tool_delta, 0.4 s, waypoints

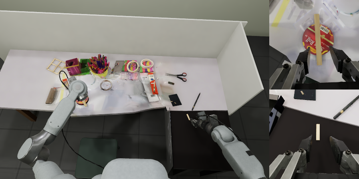R 417 1183 436, -16 81 57, 96 0 28, 37. L -329 1139 568, -19 94 30, 85 0 53, 37. Camera 1233, 2 88 48, 100 -2 0

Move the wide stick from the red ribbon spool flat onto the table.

R506497543500500500489 L493499549500499501495
